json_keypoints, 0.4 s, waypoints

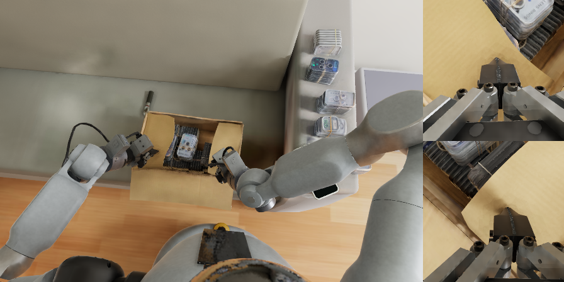R 348 30 137, 38 32 -87, 65 -76 0, 0. L 374 255 137, 38 -44 -81, -77 -64 -1, 0. Camera 116 33 1101, 31 3 -95, 10 -100 0
{"right": {"points": [302.5, -9.2, 241.5, 341.5, 37.2, 137.5, 354.4, 22.0, 137.5]}, "left": {"points": [328.9, 308.5, 234.5, 366.3, 249.0, 136.7, 381.7, 261.8, 136.8]}}

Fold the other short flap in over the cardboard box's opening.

{"right": {"points": [303.8, -7.8, 242.4, 343.8, 38.3, 138.5, 356.6, 22.9, 138.5]}, "left": {"points": [328.0, 309.5, 234.4, 365.0, 250.7, 136.1, 380.3, 263.6, 136.2]}}
